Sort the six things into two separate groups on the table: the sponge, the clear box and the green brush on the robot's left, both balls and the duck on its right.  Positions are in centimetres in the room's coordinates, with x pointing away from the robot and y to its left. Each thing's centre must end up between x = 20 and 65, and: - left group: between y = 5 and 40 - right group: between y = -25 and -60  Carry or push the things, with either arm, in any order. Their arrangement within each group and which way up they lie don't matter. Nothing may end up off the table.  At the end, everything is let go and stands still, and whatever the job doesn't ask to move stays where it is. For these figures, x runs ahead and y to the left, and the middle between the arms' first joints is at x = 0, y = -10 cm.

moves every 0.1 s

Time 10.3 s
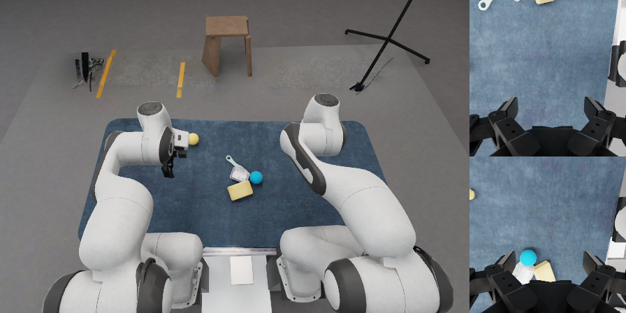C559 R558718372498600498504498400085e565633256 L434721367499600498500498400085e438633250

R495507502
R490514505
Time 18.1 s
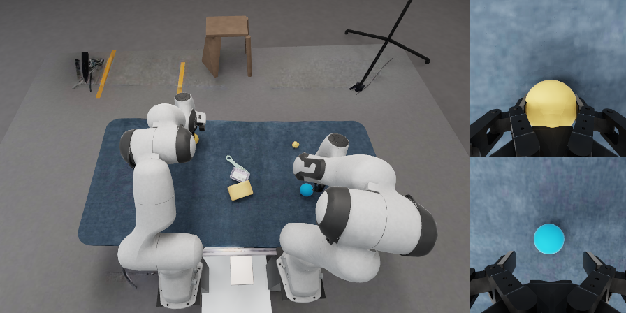C559 R584764372500600501505501400085e563626285 L438791448500600500504500400051e438660352

hold
hold
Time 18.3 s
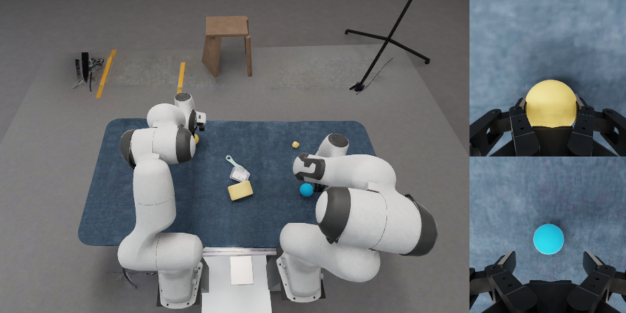C559 R584764372500600500505500400085e563626285 L438791448500600500504500400051e438660352

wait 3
L500491500
L500482500
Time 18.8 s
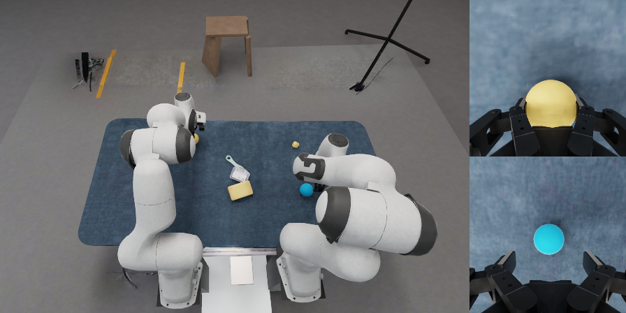C559 R584764372500600500505500400085e563626285 L438789448500600500505500400051e438659351

L516471495
L532468490
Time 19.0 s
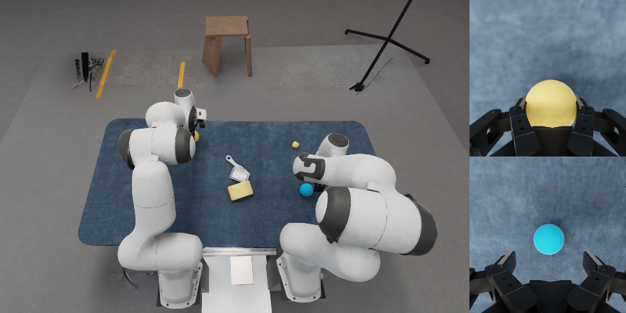C559 R584764372500600500505500400085e563626285 L441783448500600500504500400051e439655349

L553478485
L558487484
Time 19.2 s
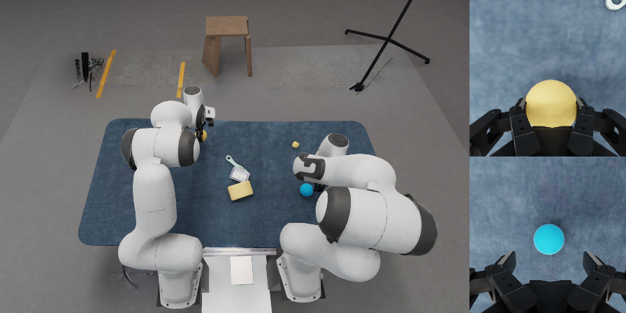C559 R584764372500600500505500400085e563626285 L454779445500600500504500400051e443652346

L559496483
L558497484
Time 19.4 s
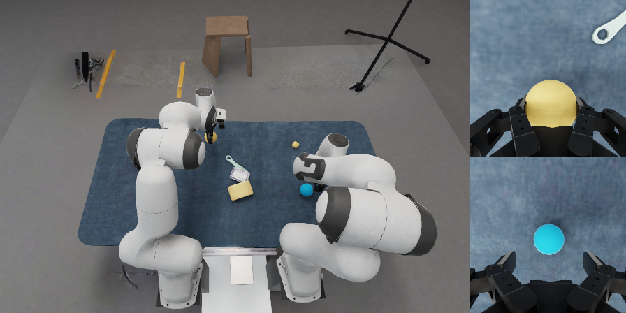C559 R584764372500600500505500400085e563626285 L463778442500600500504500400051e447651345

L558498485
L559499485
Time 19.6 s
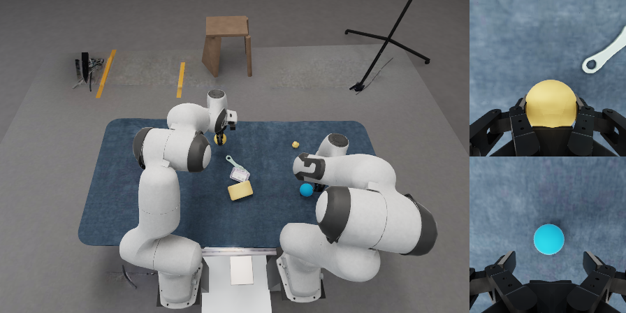C559 R584764372500600500505500400085e563626285 L476778439500600500504500400051e451651344

L559499485
L559499486
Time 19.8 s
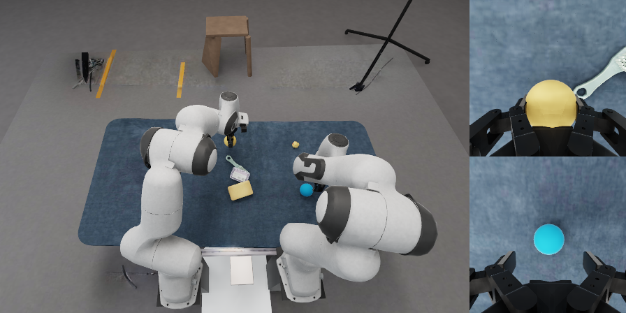C559 R584764372500600500505500400085e563626285 L493778436500600500504500400051e457652342

L559499486
L559499487
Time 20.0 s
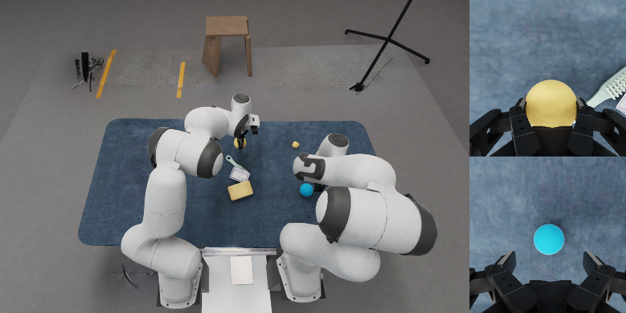C559 R584764372500600500505500400085e563626285 L506778433500600500504500400051e461653342

L559499487
L559500487
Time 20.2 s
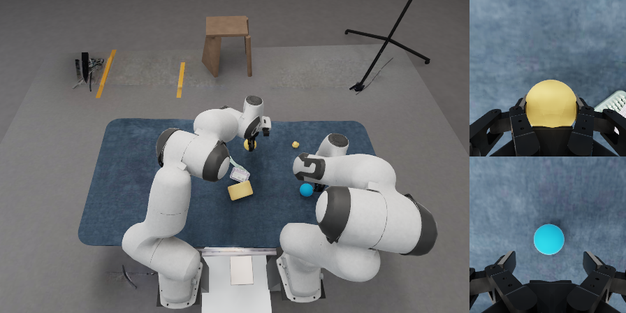C559 R584764372500600500505500400085e563626285 L519778430500600500504500400051e466655342

L559501487
L559502487
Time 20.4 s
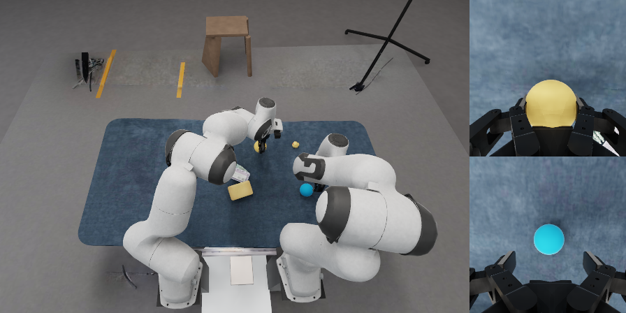C559 R584764372500600500505500400085e563626285 L528778428500600500504500400051e470657342

L556507488
L553511489
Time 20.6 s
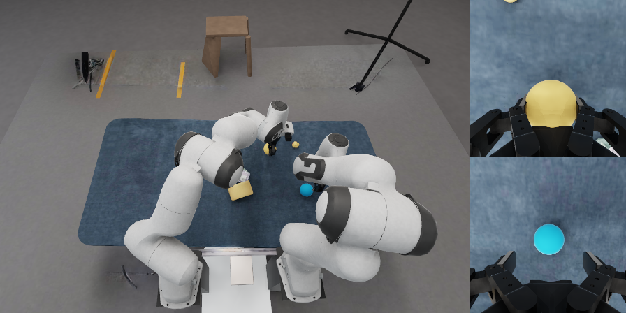C559 R584764372500600500505500400085e563626285 L544780424500600500504500400051e477663342

L535518493
L520521497
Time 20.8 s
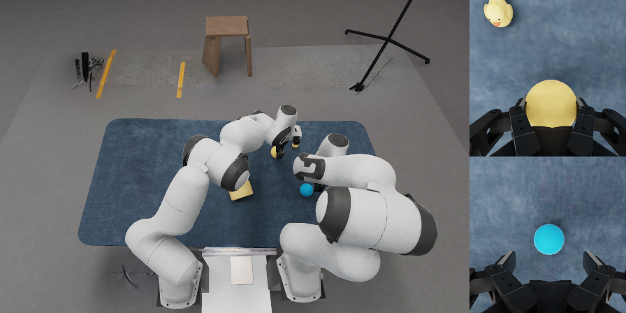C559 R584764372500600500505500400085e563626285 L551785422500600500504500400051e481668343

L504518502
L501512503
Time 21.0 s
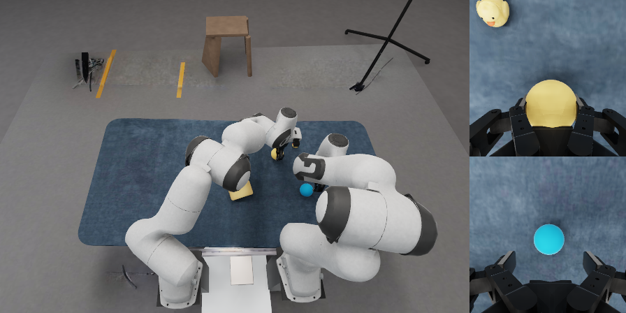C559 R584764372500600500505500400085e563626285 L551789423500600499504499400051e482670344

L500504501
hold
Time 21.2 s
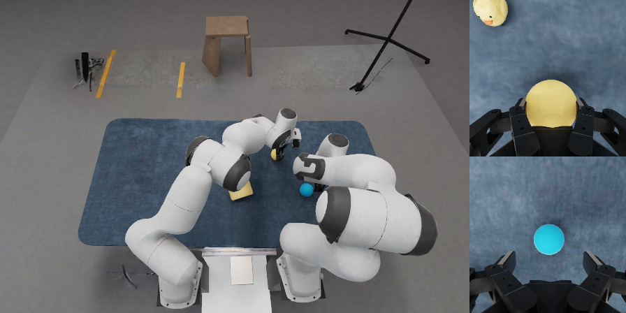C559 R584764372500600500505500400085e563626285 L551790423500600499504499400051e482671344

L500498501
hold
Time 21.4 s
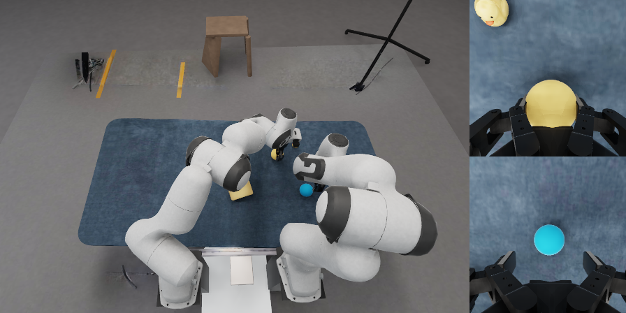C559 R584764372500600500505500400085e563626285 L552789423500600500504500400051e482671344

hold
hold
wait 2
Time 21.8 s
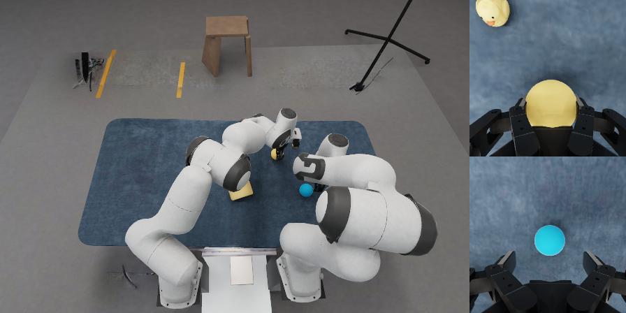C559 R584764372500600500505500400085e563626285 L552789423500600500505500400051e482671344

L500500500500500500534
L499499500500500500534
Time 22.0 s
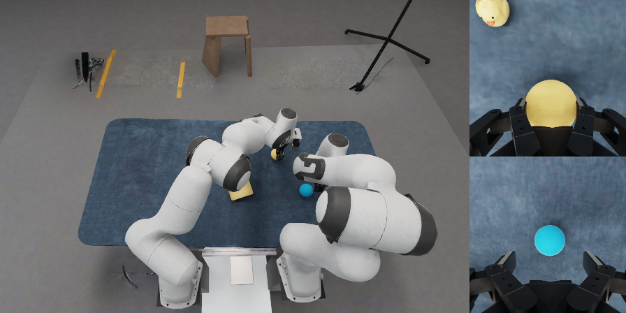C559 R584764372500600500505500400085e563626285 L552789423500600500504500400051e482671344

L500490500500500500534
L500480500500500500527
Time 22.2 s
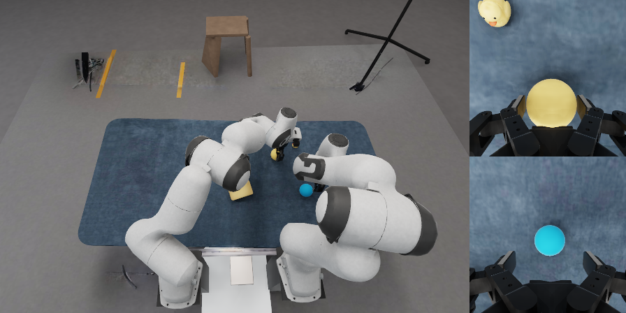C559 R584764372500600500505500400085e563626285 L552787423500600500505500400070e481669343

L495464494500500500519
L490456488499500500511
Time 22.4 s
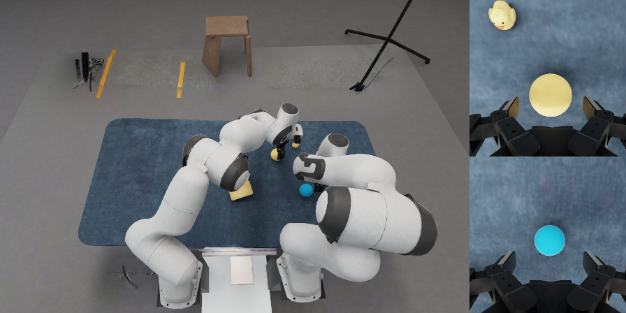C559 R584764372500600500505500400085e563626285 L551778422500600500505500400084e479664341

L473469469499497500500
L460487455500495500500
